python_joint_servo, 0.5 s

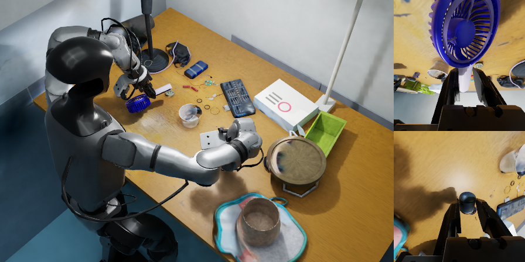R joints -62 -74 60 31 5 -58 63, 278 -210 65, 5 39 -92, 60 72 34, 28. L joints -96 69 -82 -11 43 -52 -38, 284 90 80, 30 -25 -92, 44 89 -10, 25. Camera -325 -666 1120, 45 42 -79, 68 -73 0
right.servo_j([-1.087, -1.287, 1.055, 0.539, 0.083, -1.014, 1.092])
right.gripper.move(0.028)
left.servo_j([-1.667, 1.211, -1.426, -0.198, 0.746, -0.906, -0.658])
left.gripper.move(0.025)

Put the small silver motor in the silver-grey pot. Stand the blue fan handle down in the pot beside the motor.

right.servo_j([-1.073, -1.051, 1.073, 0.718, 0.680, -0.653, 1.279])
right.gripper.move(0.000)
left.servo_j([-1.431, 1.305, -1.340, -0.324, 0.371, -0.364, -0.534])
left.gripper.move(0.000)
